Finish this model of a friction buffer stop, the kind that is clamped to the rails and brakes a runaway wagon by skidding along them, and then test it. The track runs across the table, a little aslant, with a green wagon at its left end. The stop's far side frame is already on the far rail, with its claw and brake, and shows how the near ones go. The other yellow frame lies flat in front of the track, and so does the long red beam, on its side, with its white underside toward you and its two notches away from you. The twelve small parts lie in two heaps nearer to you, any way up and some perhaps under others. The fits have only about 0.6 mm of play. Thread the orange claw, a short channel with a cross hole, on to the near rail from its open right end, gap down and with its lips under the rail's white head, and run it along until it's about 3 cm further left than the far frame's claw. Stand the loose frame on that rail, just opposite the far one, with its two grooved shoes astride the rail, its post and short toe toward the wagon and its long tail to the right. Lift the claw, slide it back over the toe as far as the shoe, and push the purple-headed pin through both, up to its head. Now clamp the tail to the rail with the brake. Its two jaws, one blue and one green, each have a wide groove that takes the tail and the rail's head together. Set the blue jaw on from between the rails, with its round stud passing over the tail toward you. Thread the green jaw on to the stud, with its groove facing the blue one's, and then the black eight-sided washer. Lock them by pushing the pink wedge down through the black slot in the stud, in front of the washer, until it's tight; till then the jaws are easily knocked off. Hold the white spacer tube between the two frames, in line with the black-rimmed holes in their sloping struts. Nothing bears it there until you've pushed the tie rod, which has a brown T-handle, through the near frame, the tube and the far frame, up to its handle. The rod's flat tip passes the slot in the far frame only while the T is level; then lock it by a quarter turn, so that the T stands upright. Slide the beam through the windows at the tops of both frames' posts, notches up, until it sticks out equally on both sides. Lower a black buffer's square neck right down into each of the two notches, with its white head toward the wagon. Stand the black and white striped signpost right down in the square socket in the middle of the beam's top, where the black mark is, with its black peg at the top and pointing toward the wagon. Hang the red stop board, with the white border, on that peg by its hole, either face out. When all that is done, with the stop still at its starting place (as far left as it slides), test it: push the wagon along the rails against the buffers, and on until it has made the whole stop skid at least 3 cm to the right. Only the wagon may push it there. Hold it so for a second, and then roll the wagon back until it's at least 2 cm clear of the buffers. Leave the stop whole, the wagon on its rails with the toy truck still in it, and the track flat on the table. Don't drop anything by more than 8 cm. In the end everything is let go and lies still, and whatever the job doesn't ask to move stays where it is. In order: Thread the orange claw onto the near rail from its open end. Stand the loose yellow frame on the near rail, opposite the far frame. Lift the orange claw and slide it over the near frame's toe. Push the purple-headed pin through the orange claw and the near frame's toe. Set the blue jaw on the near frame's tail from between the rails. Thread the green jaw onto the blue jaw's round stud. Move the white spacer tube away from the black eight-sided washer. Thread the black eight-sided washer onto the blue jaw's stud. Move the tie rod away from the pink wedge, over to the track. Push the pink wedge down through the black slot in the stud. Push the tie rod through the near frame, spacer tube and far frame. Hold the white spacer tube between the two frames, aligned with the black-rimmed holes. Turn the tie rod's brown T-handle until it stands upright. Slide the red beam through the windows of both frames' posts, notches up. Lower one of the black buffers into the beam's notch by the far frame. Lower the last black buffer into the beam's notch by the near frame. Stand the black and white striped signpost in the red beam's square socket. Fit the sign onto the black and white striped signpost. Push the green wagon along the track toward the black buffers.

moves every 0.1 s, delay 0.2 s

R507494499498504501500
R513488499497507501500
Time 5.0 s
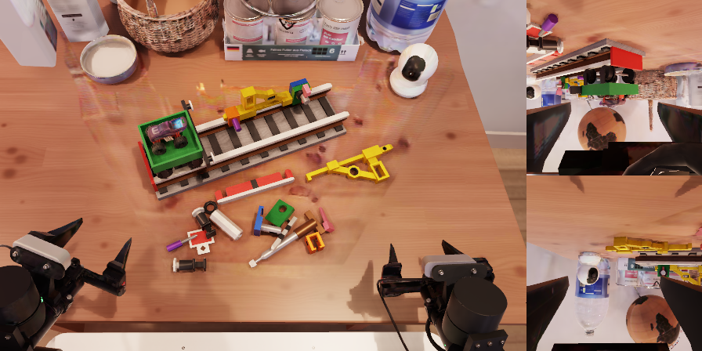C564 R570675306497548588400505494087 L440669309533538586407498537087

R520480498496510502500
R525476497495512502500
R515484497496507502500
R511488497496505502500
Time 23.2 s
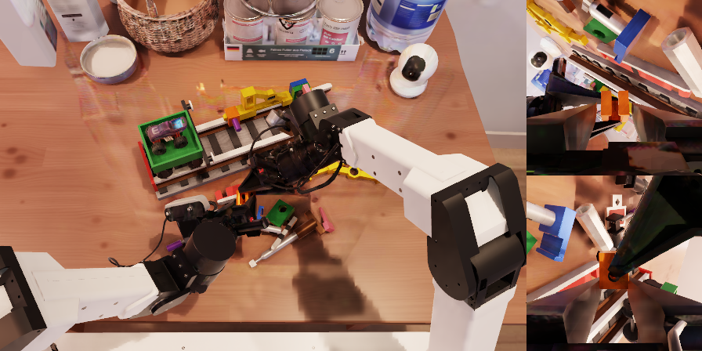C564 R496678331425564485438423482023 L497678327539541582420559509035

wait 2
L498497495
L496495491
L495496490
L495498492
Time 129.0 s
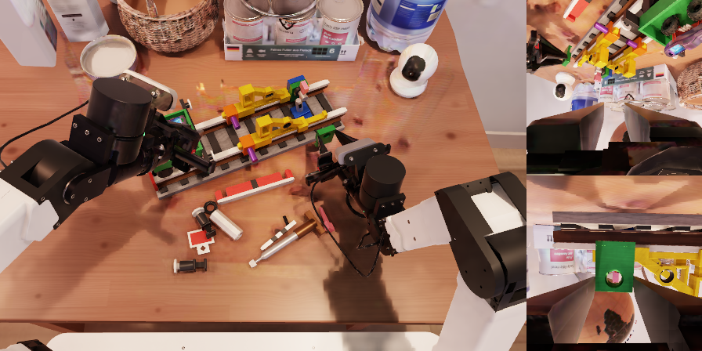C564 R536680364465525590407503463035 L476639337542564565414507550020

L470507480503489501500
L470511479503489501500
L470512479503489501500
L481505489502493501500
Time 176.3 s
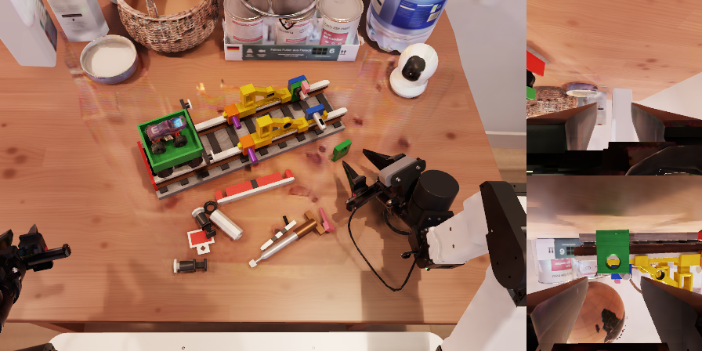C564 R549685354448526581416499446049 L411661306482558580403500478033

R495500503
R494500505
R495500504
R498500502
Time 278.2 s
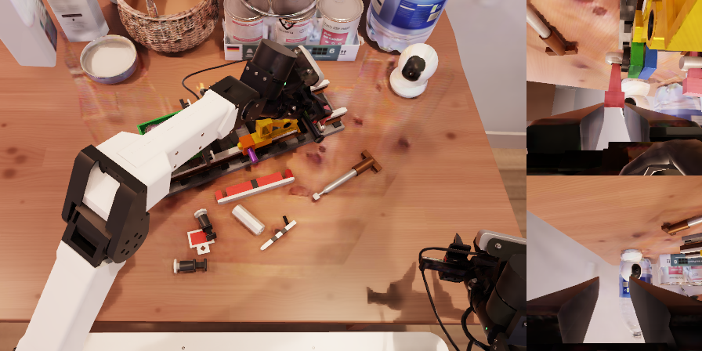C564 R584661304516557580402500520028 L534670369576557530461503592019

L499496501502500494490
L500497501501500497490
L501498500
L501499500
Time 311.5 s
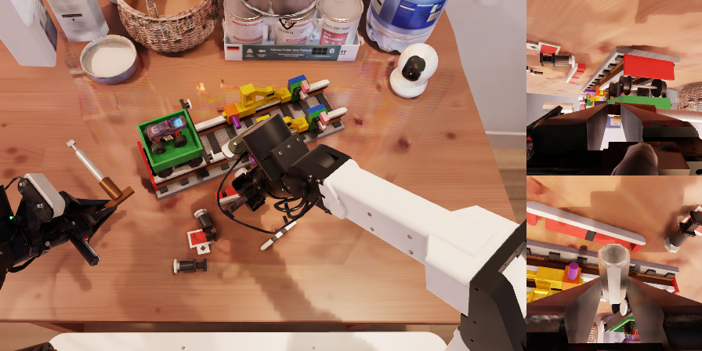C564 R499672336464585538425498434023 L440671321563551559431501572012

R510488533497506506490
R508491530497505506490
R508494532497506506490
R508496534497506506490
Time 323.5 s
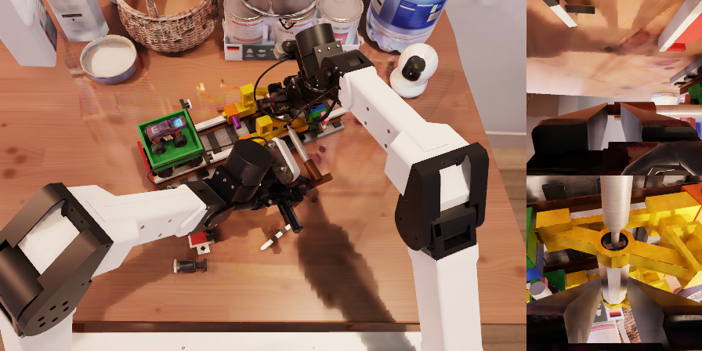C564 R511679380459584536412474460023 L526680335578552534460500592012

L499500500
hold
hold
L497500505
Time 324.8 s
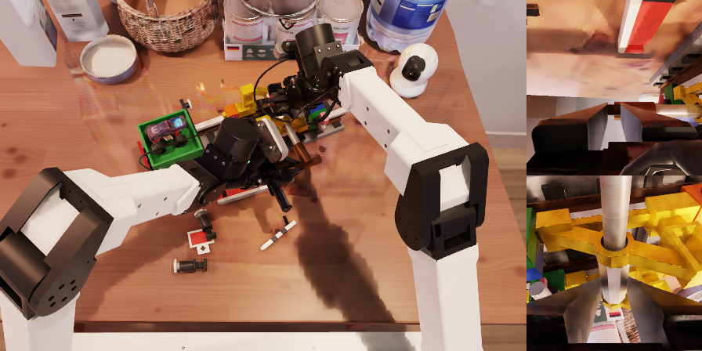C564 R511679380459584535412474460023 L521680345578553535460499592012

L497500507
L498500505
L497499506
L497499506
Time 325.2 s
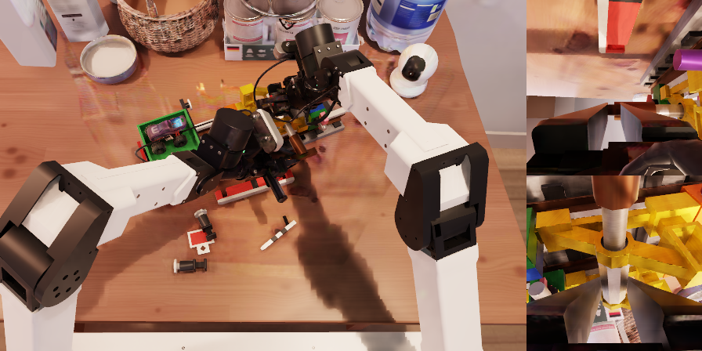C564 R511679380459584536412474460023 L519680349577553535459499591012

L497499507
L496499508
L495499509
L496499508
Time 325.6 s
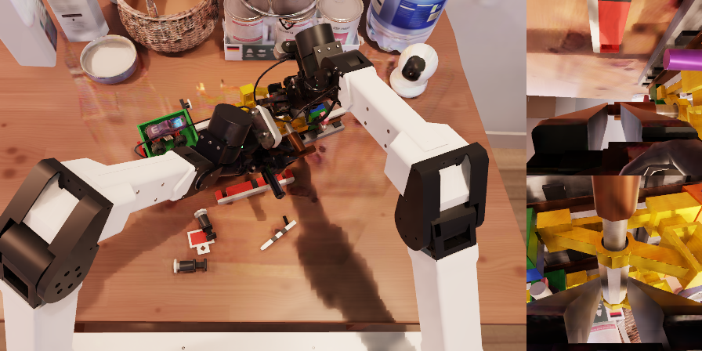C564 R511679380459584536412474460023 L519680350578553534460500592012

L496500508
L496500508501497500490
L496499508501497500490
L496499508502497501490
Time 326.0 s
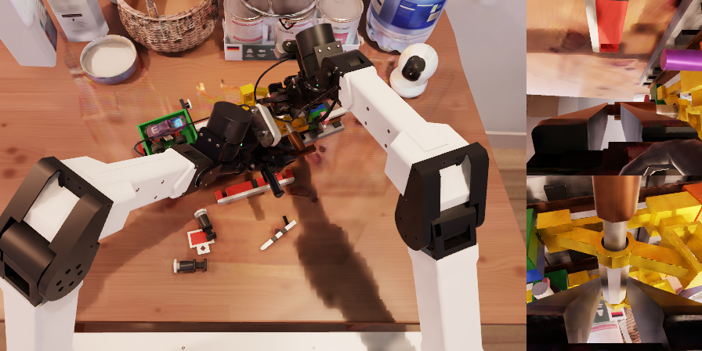C564 R512679380459584536412474461023 L519680351579553532462501592012

L495500508501497501490
L495500508501497501490
L496500507502497500490
L496500507502497500490
L495499507502497500490
L495499507502497501490
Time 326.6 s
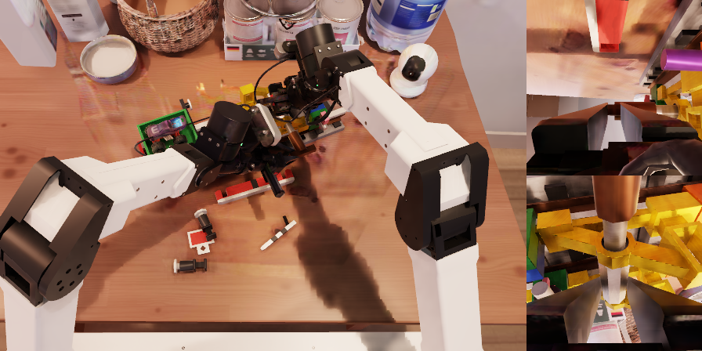C564 R512679380459584536412475460023 L519680351579553532462501592012

L495499507502497501490
L495500507501497501490
L499500503502497500490
L503500499503496498490
L501499500502496498490
L501498496
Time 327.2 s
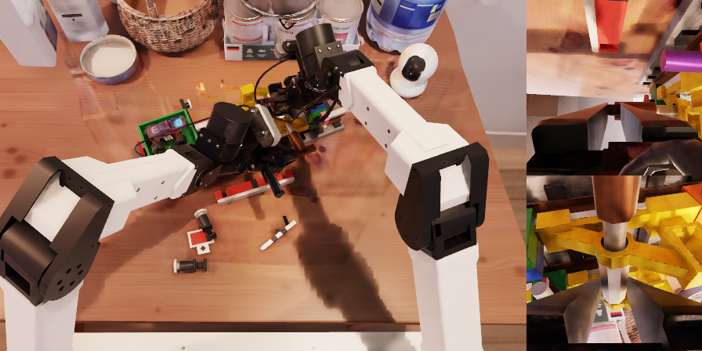C564 R511679380459584536412474459023 L519680351578552534460500592012

L502498495
L504497495
L505498495
L506498496
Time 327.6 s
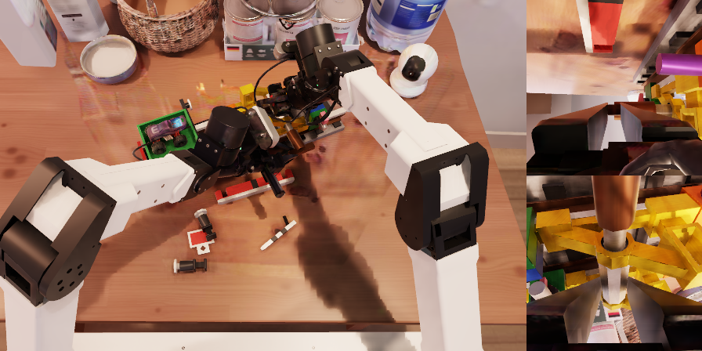C564 R511679380458584535413474458023 L519681352578550537458499591012

L506499496
L505500495
L504500496
L502501496
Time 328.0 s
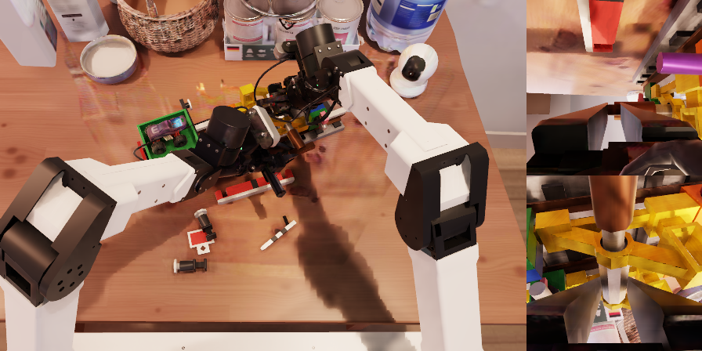C564 R511679380458584535413474459023 L519680352578550537457499590012

L501500495
L501499495
L501498495
L501498496
L501498497
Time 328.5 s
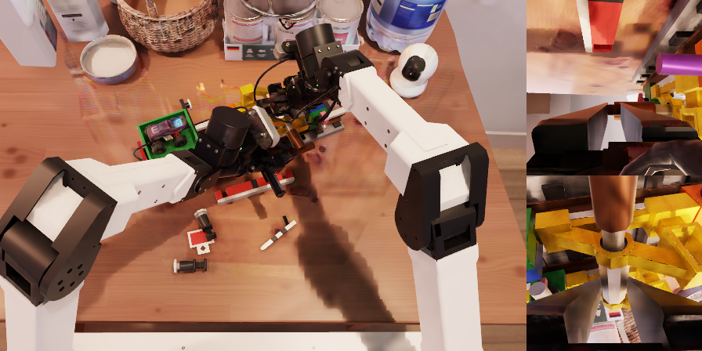C564 R511679380459584535412474459023 L519680352578550538457499590012

L501499498
L501499499
L501499499
L501499499
L501499499
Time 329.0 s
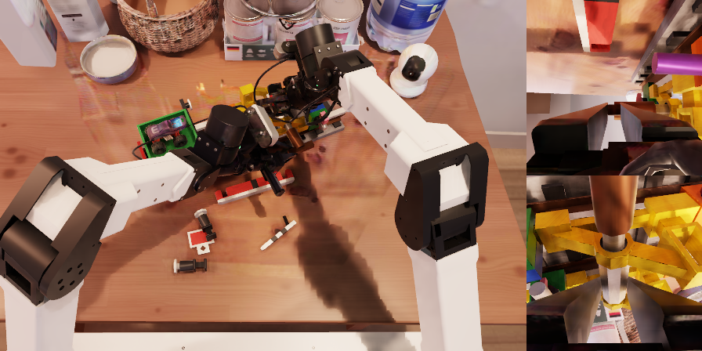C564 R511679380459584535412474459023 L518680353578550537457499590012

L502499498
L503500497
L503499496
L503499496
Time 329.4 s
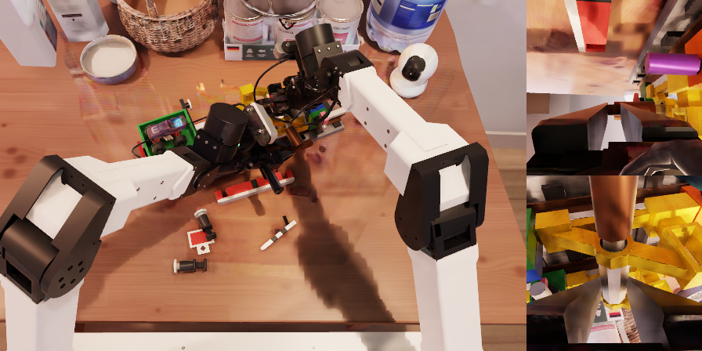C564 R511679380459584535412474459023 L518680354578550538457499590012

L503499495
L503499495
L503499495
L503500495
L503500496
L502500496
L502500496
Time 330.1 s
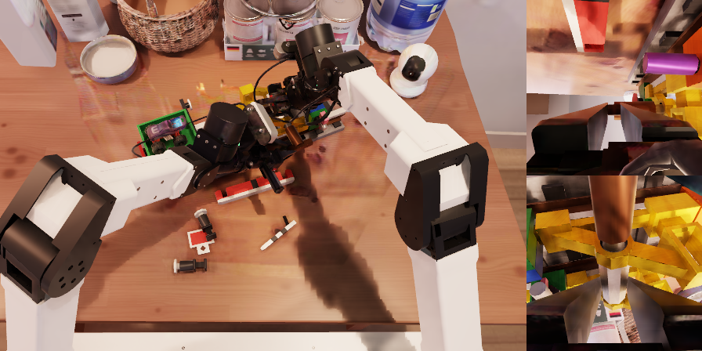C564 R511679380459584536412474460023 L518680354578550538457499590012

L502500496
L502500496
L502500497
L501500497
L501500498
L501500498
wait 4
L499500502
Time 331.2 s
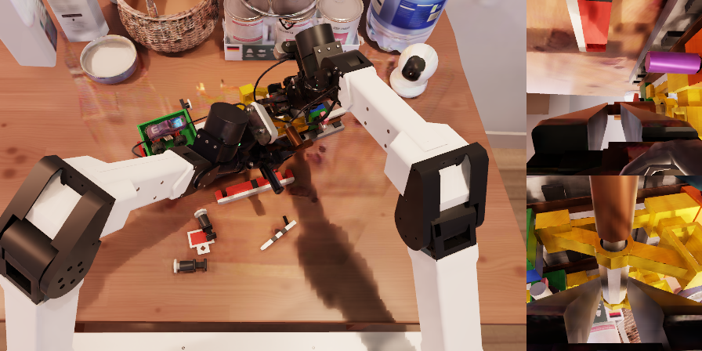C564 R511679380459584535412474460023 L518680353578551537457499590012

L497500504
L497500505
L496499507
L495499510500500500490
L495500510
L496500510
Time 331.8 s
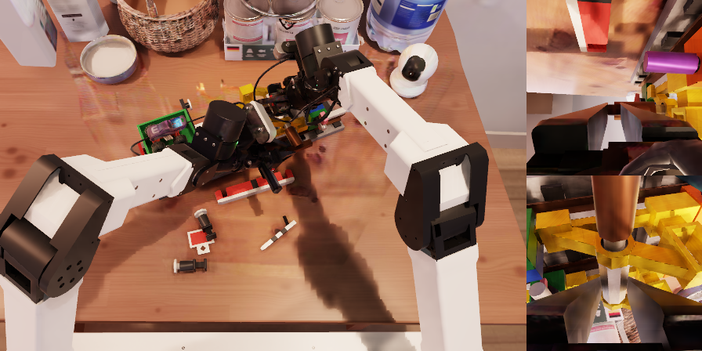C564 R511679380459584535412474460023 L518680353579551535459500591012

L496500510
L496499510
L496499510
L496500510
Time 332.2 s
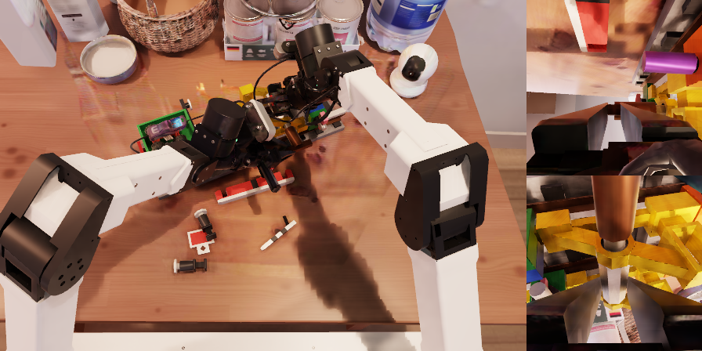C564 R511679380459584535412474460023 L518680353579551533460501592012

L496499509
L497499507
L498499505
L498499504
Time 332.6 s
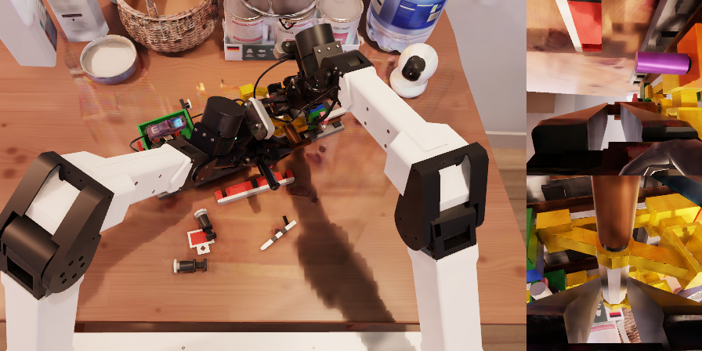C564 R511679380459584536412474460023 L517680355579551534460501592012

L499500502
hold
hold
hold
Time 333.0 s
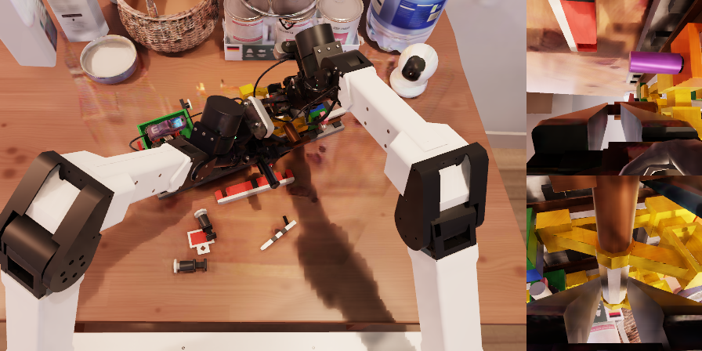C564 R511679380459584535412474459023 L517680356579551535459500591012

hold
R500500500500501500514
R501500500500501500509
R500500500500500500505
hold
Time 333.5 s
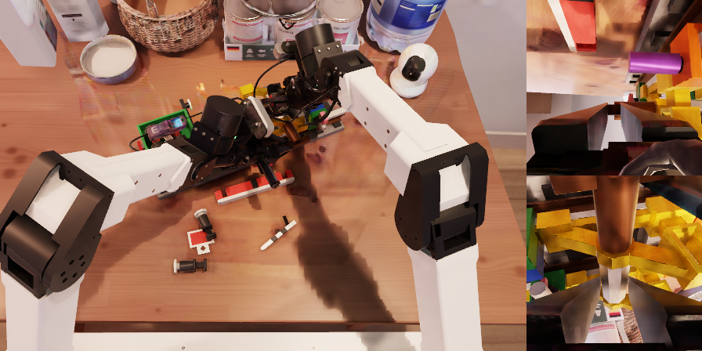C564 R511680380459584536412474459028 L517680356579551536459500591012

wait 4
R502493497
R505487495
R507483493
R509485491
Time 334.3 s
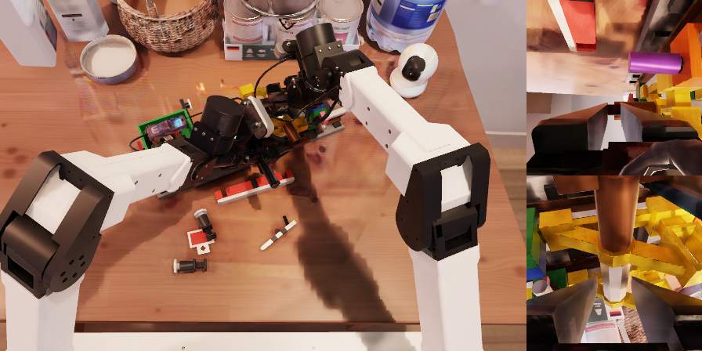C564 R512678380459584536412474460031 L517680356579551536459500591012

R513483484500500499500
R516480479
R512483485502500499500
R515489482504501499500
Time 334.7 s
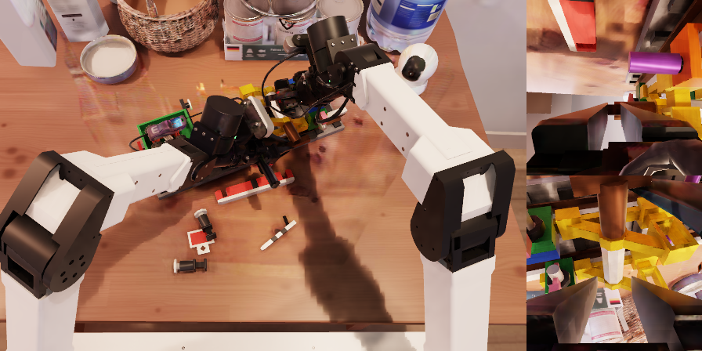C564 R515670375459583537412474460031 L517680356579551536459500591012

R519493475505502498500
R520488475507503498500
R520489476509503498500
R521493474509503497500
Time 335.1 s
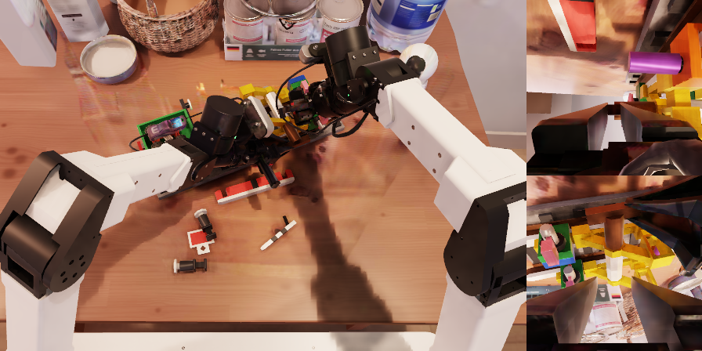C564 R521665366461582541411477461031 L517680356579551536459500591012

R521494474508503497500
R521495474508503498500
R521497473508504498500
R521498473508504498500
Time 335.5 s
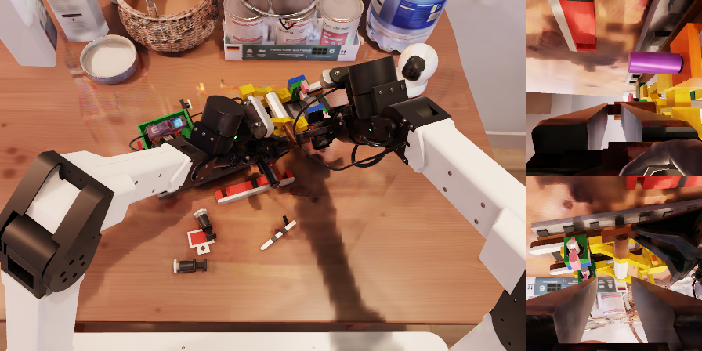C564 R529661354465579551409483462031 L517680356579551536459500591012

R521498473508504498500
R521499472508504499500
R521500472508504499500
R521501473508504498500
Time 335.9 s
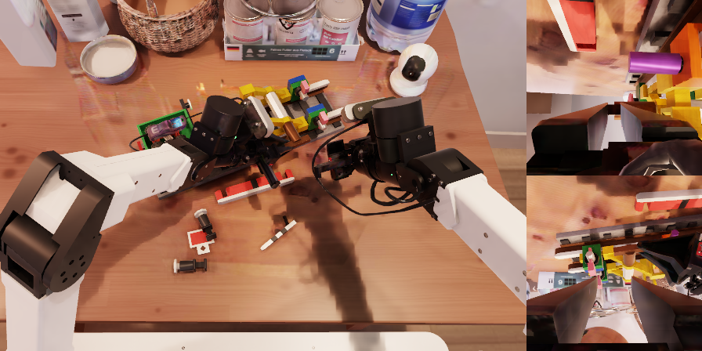C564 R537661342469574559407489465031 L517680356579551536459500591012

R521502472508504498500
R521503472508504498500
R521504472508505498500
R521505471508505498500
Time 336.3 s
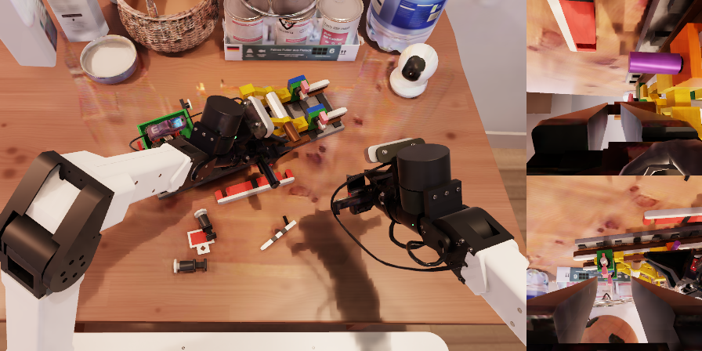C564 R544661330473569568405493468031 L517680356579551536459500591012

R520505473507505499500
R517505477506504499500
R514507480505504499500
R513507484504504499500
